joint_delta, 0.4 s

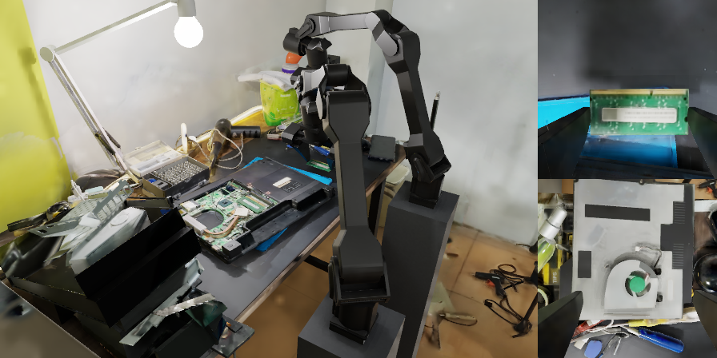R joints -16 115 104 -75 22 77, 365 -399 135, -5 -37 -93, -100 7 3, 79. L joints -53 128 106 -55 11 42, 268 -175 54, -2 -29 -96, -100 9 -1, 66. Camera -144 737 594, 45 -73 -51, -85 -53 0

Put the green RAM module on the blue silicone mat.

R500500500500500500501 L499506462545499494495
